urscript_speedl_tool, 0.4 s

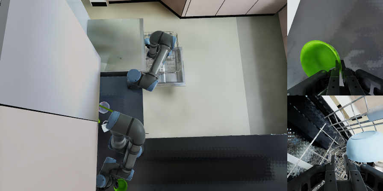R 38 1843 978, -81 35 47, 58 64 51, 22. L -222 1488 -416, 22 94 -26, -61 34 72, 6. Camera 2418, 0 98 20, 100 0 0

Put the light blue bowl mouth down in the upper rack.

speedl(in_tool([-0.001, 0.001, -0.046, 0.00, 0.00, 0.00]), a=5) # right
rq_move(192) # right
speedl(in_tool([0.000, 0.000, 0.000, 0.00, 0.00, 0.00]), a=5) # left
rq_move(254) # left
